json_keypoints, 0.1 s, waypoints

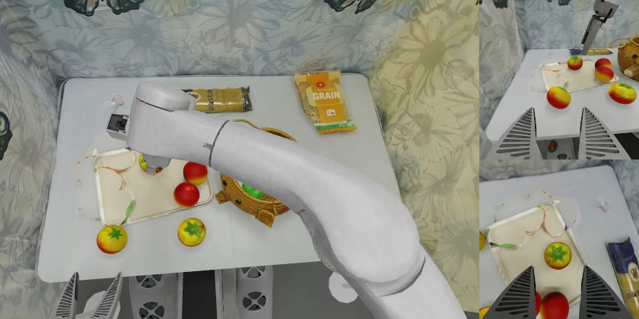R 590 90 118, 19 19 -96, 95 -26 14, 88. L 305 218 90, 84 -7 -54, -8 -100 1, 85. Camera 297 -37 829, 35 -11 -93, -8 -99 9
{"right": {"points": [567.2, 67.1, 233.3, 538.8, 104.1, 110.4, 641.4, 75.7, 125.2]}, "left": {"points": [204.3, 226.6, 155.5, 300.6, 165.9, 90.8, 309.0, 270.3, 90.1]}}

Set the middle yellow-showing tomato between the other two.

{"right": {"points": [580.2, 84.7, 183.6, 551.1, 121.9, 60.5, 655.4, 93.0, 75.6]}, "left": {"points": [204.9, 226.3, 155.6, 300.7, 164.8, 90.4, 309.7, 270.7, 90.3]}}
